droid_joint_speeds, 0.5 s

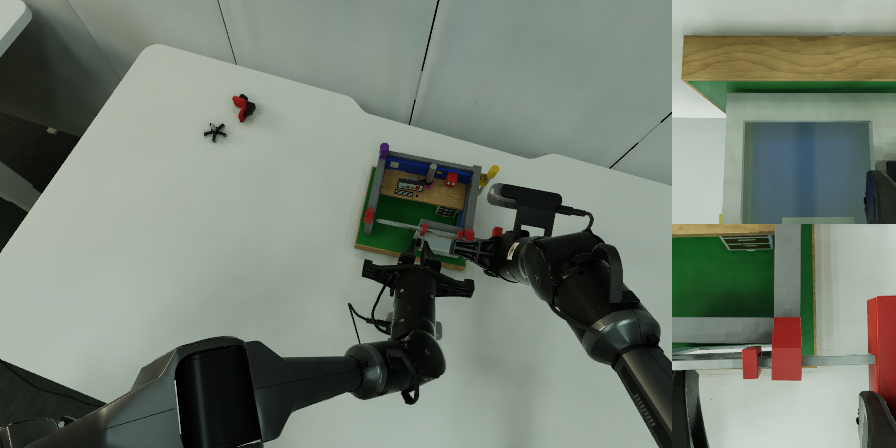R joints 19 114 -80 -11 40 23, 438 -164 124, 36 4 -93, 10 -100 -1, 11. L joints -57 143 -96 84 51 55, 435 -52 72, 86 8 -51, -10 99 -2, 12. Camera 164 -1 733, 38 13 -92, 31 -95 0

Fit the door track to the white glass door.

[0.06, 0.03, -0.06, -0.02, 0.06, 0.07, 1.00, 0.00, 0.00, 0.00, 0.00, 0.00, 0.00, 0.89]
